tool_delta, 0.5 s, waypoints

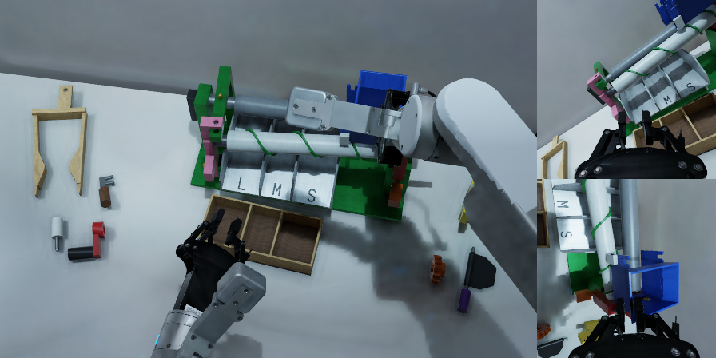R 141 823 537, -12 82 56, 14 -54 83, 11. L -55 902 439, 27 9 96, 83 48 -28, 18. Camera 1043, 0 87 49, 100 0 0

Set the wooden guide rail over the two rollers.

R501502486500501500499 L369362556519467462499
